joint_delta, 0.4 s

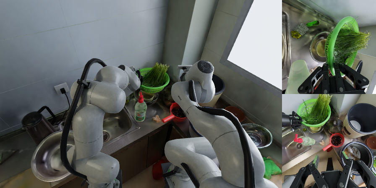R joints -2 -63 -7 -161 -3 125 -5, 346 -281 392, 46 1 -89, 2 -100 0, 87. L joints -28 15 0 -120 -48 164 -25, 619 -77 221, 39 -44 -81, 55 -60 59, 18. Camera -316 56 1079, 70 -10 -71, -14 -99 0

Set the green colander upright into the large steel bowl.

L499496500501500502499483
